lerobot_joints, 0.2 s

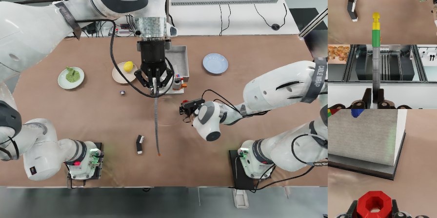R joints 32 12 31 -148 -115 136 150, 299 -119 87, 72 22 -65, 30 -95 1, 43. L joints -66 6 14 -85 -35 68 -59, 169 51 499, -65 -1 -76, 1 -100 1, 9. Camera -54 20 937, 35 1 -94, -1 -100 -1
{"right_j1.pos": 31.7, "right_j2.pos": 11.5, "right_j3.pos": 31.4, "right_j4.pos": -147.6, "right_j5.pos": -114.8, "right_j6.pos": 136.2, "right_j7.pos": 150.3, "right_grip.pos": 51, "left_j1.pos": -66.2, "left_j2.pos": 6.3, "left_j3.pos": 13.7, "left_j4.pos": -84.6, "left_j5.pos": -35.3, "left_j6.pos": 68.5, "left_j7.pos": -58.7, "left_grip.pos": 11}

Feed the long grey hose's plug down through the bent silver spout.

{"right_j1.pos": 35.2, "right_j2.pos": 19.0, "right_j3.pos": 31.8, "right_j4.pos": -144.1, "right_j5.pos": -118.1, "right_j6.pos": 127.2, "right_j7.pos": 154.5, "right_grip.pos": 3, "left_j1.pos": -66.2, "left_j2.pos": 6.3, "left_j3.pos": 13.7, "left_j4.pos": -84.6, "left_j5.pos": -35.3, "left_j6.pos": 68.5, "left_j7.pos": -58.7, "left_grip.pos": 0}
